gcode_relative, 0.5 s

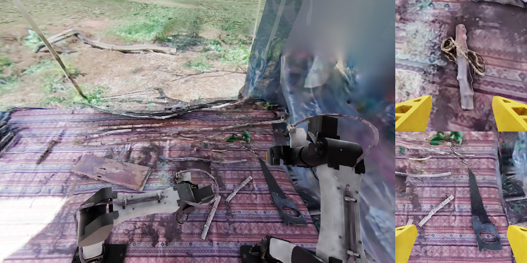R 274 -376 308, 49 1 -87, 1 -100 0, 94. L 235 5 81, 59 16 -79, 19 -98 -5, 60. Camera -50 -60 838, 64 1 -77, 1 -100 0

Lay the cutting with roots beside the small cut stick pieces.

T2 G91 G1 X0.9 Y-1.8 Z-0.6 A-0.3 B-0.5 C0.4 S60.9
